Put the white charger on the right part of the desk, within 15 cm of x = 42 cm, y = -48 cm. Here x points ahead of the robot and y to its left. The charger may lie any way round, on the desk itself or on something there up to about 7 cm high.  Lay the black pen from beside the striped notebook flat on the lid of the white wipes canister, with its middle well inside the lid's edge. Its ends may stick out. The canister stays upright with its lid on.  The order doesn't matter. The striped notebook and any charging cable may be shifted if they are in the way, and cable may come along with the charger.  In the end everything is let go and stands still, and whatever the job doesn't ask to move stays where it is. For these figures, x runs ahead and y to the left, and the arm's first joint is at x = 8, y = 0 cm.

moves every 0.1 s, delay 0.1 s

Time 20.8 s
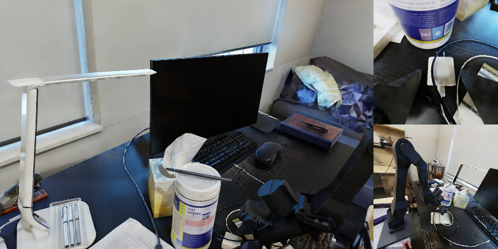C527 R541647368439574527539500592065

R498501501
hold
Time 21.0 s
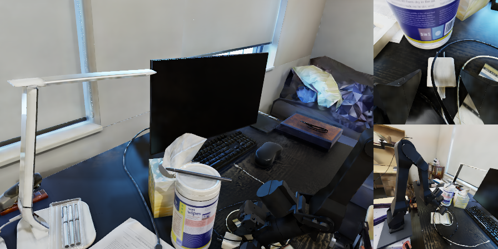C527 R540648369439574527539500592065

hold
hold
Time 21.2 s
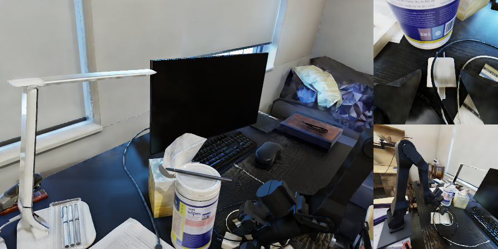C527 R540648369439574527539500592065

R500500500500500500460
R500500500500501500460
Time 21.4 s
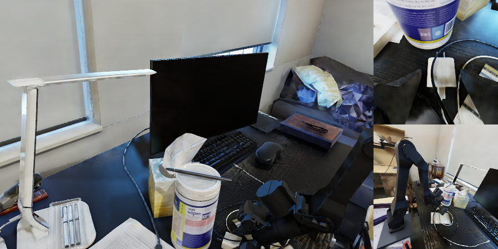C527 R540648369439574527539500592058

R500500500500500500460
R500500500500500500462
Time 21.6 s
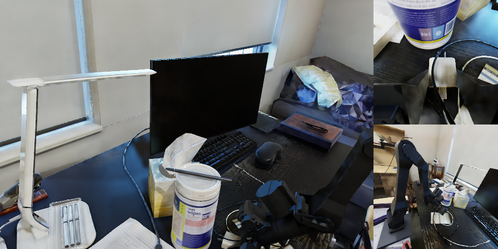C527 R540648368439574527539500592038

R500500500500500500463
R500500500500500501463
